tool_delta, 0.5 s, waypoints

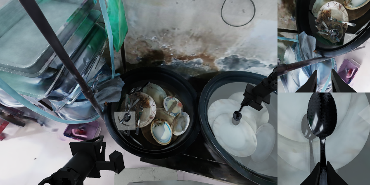R 533 630 293, -13 98 -15, -79 -1 62, 10. L -119 457 81, 23 71 67, 14 66 -74, 21. Base. Head -3 60. Camera 1511, 0 87 49, 100 0 0

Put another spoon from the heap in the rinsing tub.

R492489533500501500493 L500500500500500500501 B500500500 E501500
